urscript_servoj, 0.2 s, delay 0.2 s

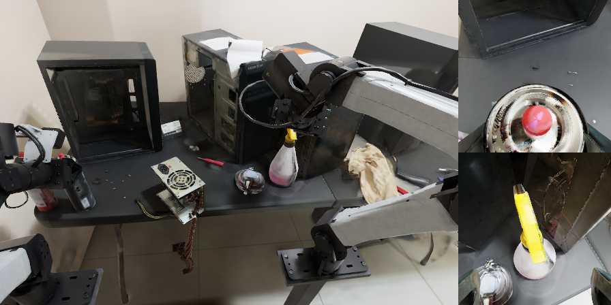R joints 36 59 64 -66 42 50, 244 -269 262, 68 -33 -65, -42 -91 1, 79. L joints 12 32 21 -26 18 11, 240 309 141, 80 -13 -58, -15 -99 2, 52. Camera -244 -3 566, 77 -15 -62, -14 -99 7
servoj([0.6341, 1.0382, 1.1166, -1.1523, 0.7311, 0.8689]) # right
rq_move(49) # right
servoj([0.2109, 0.5664, 0.3728, -0.4618, 0.3067, 0.2003]) # left
rq_move(121) # left

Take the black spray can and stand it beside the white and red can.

rq_move(47) # right
servoj([0.2072, 0.5625, 0.3744, -0.4611, 0.2845, 0.1962]) # left
rq_move(227) # left
